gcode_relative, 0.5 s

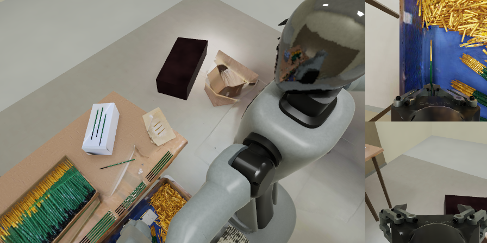R 304 -559 412, 71 40 -57, 50 -87 1, 101. L 228 507 34, 31 2 -95, -95 -6 -31, 4. Camera -23 452 1163, 36 -37 -86, -72 -69 0

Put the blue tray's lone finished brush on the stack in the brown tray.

T2 G91 G1 X-0.3 Y-0.8 Z1.2 A0.0 B0.0 C0.0 S0.0
